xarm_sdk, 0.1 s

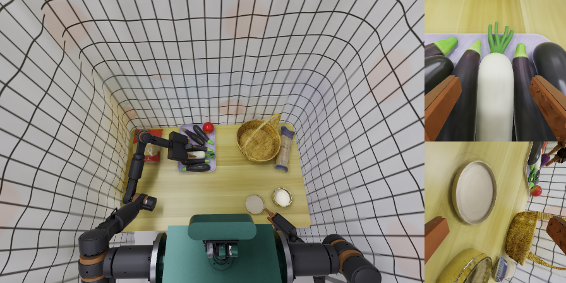R 159 -242 82, 69 52 -50, 40 31 86, 72. L 494 122 79, 1 -74 -67, -100 -2 0, 49. Camera 68 19 1155, 41 0 -91, -1 -100 -1
right.set_servo_cartesian([159.2, -241.8, 81.5, 120.3, 0.3, 127.1])
right.set_gripper_position(845)
left.set_servo_cartesian([493.6, 121.6, 79.0, 179.8, -47.7, -89.0])
left.set_gripper_position(576)

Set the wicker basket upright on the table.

right.set_gripper_position(850)
left.set_servo_cartesian([493.6, 121.6, 78.8, 179.8, -47.7, -89.0])
left.set_gripper_position(574)
